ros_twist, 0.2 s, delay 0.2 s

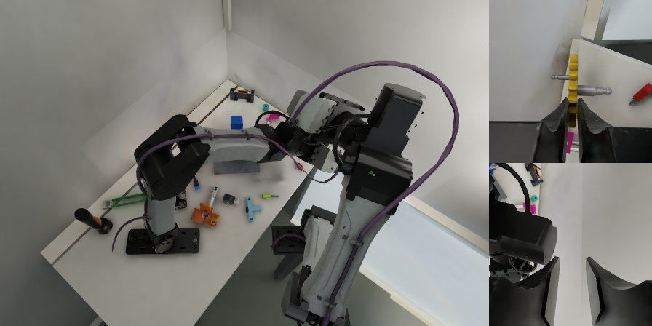R 183 -183 359, 84 39 -38, 53 -40 75, 30. L 260 -220 107, 31 -71 -63, -66 32 -68, 9. Camera -192 -8 837, 47 -2 -88, -2 -100 1

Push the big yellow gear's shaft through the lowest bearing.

right_twist: {linear: {x: -0.012, y: 0.014, z: -0.006}, angular: {x: 0.28, y: 0.30, z: -0.11}}
right_gripper: {position: 0.030}
left_twist: {linear: {x: -0.118, y: 0.046, z: 0.057}, angular: {x: -0.25, y: 0.13, z: 0.08}}
left_gripper: {position: 0.000}
